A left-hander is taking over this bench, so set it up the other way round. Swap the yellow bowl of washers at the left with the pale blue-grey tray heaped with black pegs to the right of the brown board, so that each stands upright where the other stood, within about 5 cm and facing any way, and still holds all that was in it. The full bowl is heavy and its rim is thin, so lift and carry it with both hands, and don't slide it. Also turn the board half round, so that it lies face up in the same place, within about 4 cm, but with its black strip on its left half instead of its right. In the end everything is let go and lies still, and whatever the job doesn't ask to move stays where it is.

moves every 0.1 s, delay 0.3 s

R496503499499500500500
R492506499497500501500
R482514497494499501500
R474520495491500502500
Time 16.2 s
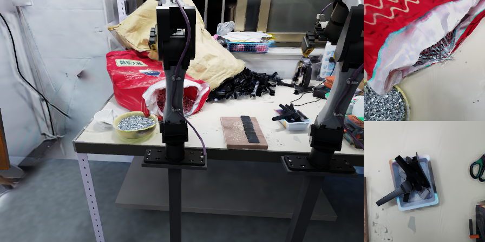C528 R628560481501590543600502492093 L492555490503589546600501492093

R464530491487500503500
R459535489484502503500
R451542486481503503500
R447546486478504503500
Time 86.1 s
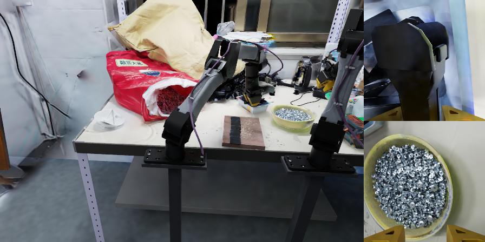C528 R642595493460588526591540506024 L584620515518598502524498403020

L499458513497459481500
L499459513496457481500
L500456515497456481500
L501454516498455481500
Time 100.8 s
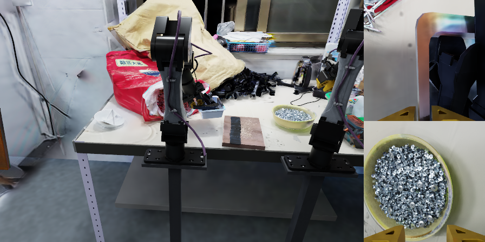C528 R642595493460588526591540506024 L516610484535589528591460513006

L474503466498513497500
L474503466498513496500
L476502468499513496500
L476501470499513495500
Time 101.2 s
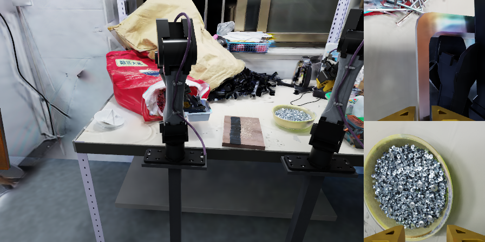C528 R642595493460588526591540506024 L503610479535590527592462509006

L476501473499513494500
L477500477499511494500
L475498482500511494500
L474497484500510494500
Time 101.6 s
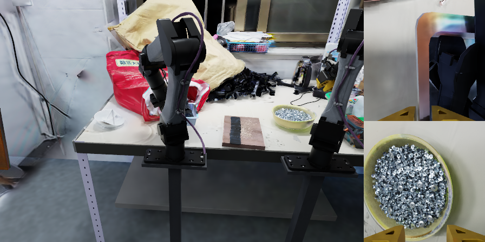C528 R642595493460588526591540506024 L490611471534591524593463506006

L474498485500509494500
L473500486500508495500
L473501486499507495500
L474501486498506495500
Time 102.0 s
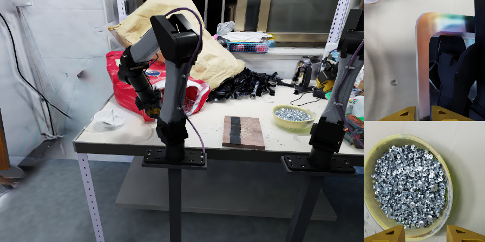C528 R642595493460588526591540506024 L476612468536591523593463503006

L473502488498506495500
L472503489498506494500
L478503490497505494500
L479506492497505494500
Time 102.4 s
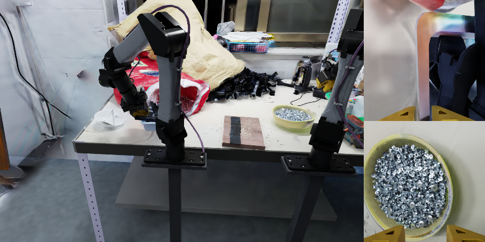C528 R642595493460588526591540506024 L463613466535591524593464501006

L483507493497504493500
L490506493497503493500
L494508494497503493500
L498509495497503493500
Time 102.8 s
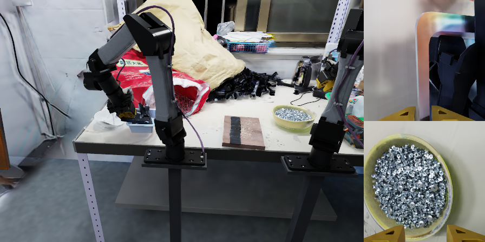C528 R642595493460588526591540506024 L451615467535591523594465499006

L498510496498502493500
L501511495498501493500
L503511496498501494500
L503510498499501495500
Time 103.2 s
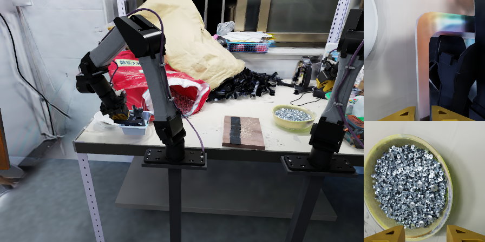C528 R642595493460588526591540506024 L446618468536591522593464498006

L503508498499501495500
L504508498499501495500
L505509498499501495500
L507510497499501495500
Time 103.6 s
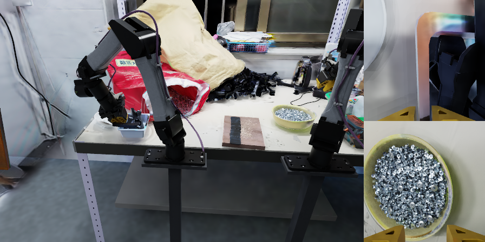C528 R642595493460588526591540506024 L445621468537590521593462498006

L508509497499501495500
L509508497499501495500
L511507495498501494500
L512507495498501493500
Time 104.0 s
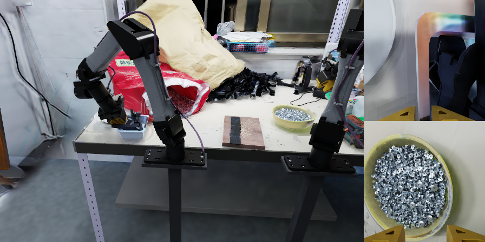C528 R642595493460588526591540506024 L444622468536591522593463498006

L513506494497501493500
L513505494497501493500
L513505494498501493500
L513504494498501493500
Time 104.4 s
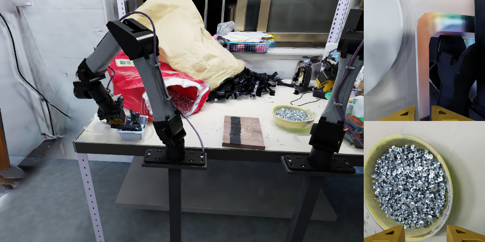C528 R642595493460588526591540506024 L443623469536591522593464498006

L513504494498501493500
L512502495498501494500
L511501495499501495500
L509500497499501496500
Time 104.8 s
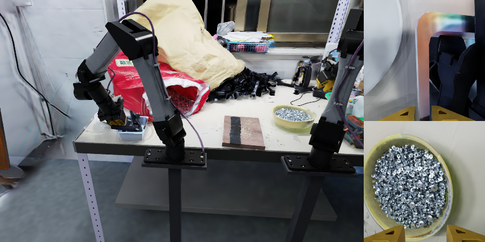C528 R642595493460588526591540506024 L443624468537590521593463498006

L506500498
L503499500
hold
hold
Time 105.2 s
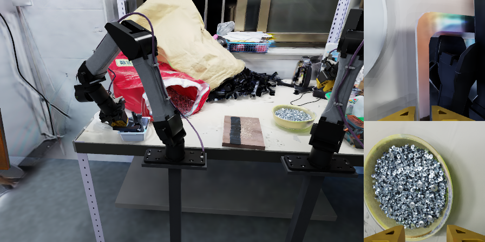C528 R642595493460588526591540506024 L446624467540589520591459497006

hold
hold
hold
L500501501
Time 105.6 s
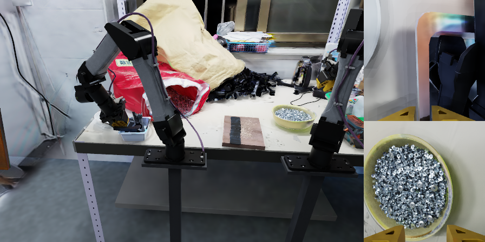C528 R642595493460588526591540506024 L446624467541589519591458497006

L500502501
L499503501
L499504501
L499503501500499500514
L499501500
L498501500500500501505
L497500500
L495500500500500501512
L494499500500500501514
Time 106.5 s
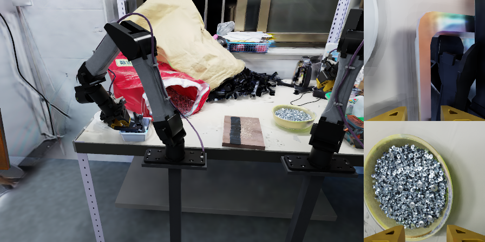C528 R642595493460588526591540506024 L447624467542589519590458497018

L493497500500500502508
L491493500
L488485500502499503500
L486478499502499504500
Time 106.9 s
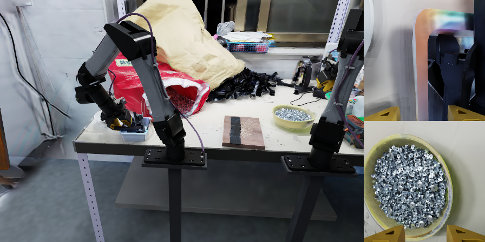C528 R642595493460588526591540506024 L447625467544588519590456498030

L487466498503499504500
L489456497504499504500
L493445495506498505506
L496438494508497505506
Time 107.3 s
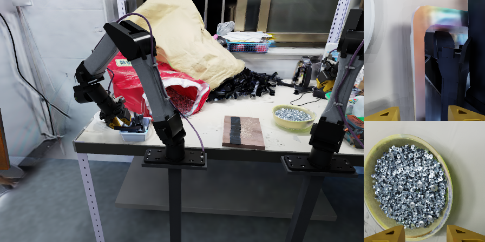C528 R642595493460588526591540506024 L446621466545587519589455498030

L499440494508497504506
L501445495508498503500
L502458496506499503500
L501467497505499503500
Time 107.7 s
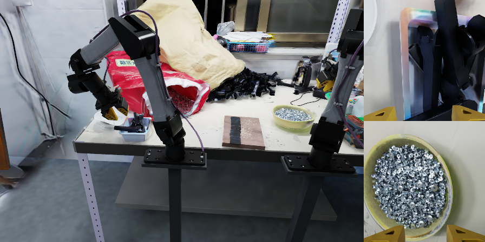C528 R642595493460588526591540506024 L445607465543587524590456499037

L499476498504499504500
L496482500504499505500
L495485500504500506500
L494486501503500507500
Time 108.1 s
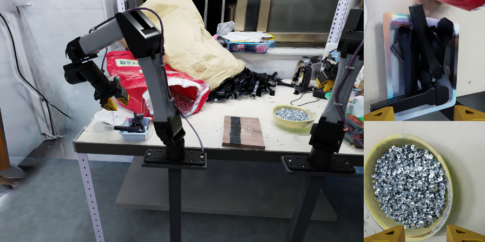C528 R642595493460588526591540506024 L447599463545585527588453498038

L493487501503500507500
L492487501503499508500
L493489501503499507500
L495493500502500504500
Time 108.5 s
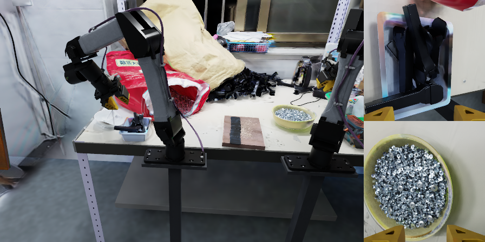C528 R642595493460588526591540506024 L447598463546585527588453498038

L496499500
L498502500
L499503500
L499503500
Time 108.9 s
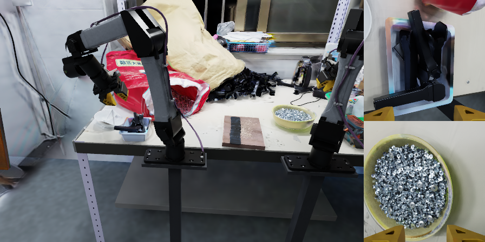C528 R642595493460588526591540506024 L446595463540586530591459497038

L500503500
L500503500
L500503500
L500503500
L500503500
L500503500
L500502500
L500502500
L500502500
L500502500
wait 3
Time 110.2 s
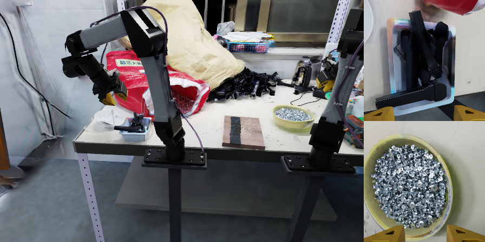C528 R642595493460588526591540506024 L446595463541586530591458497038

hold
hold
hold
hold
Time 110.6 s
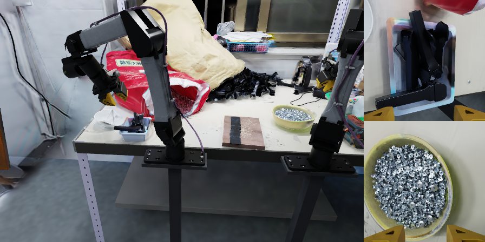C528 R642595493460588526591540506024 L446595463541586530591458497038

hold
hold
hold
hold
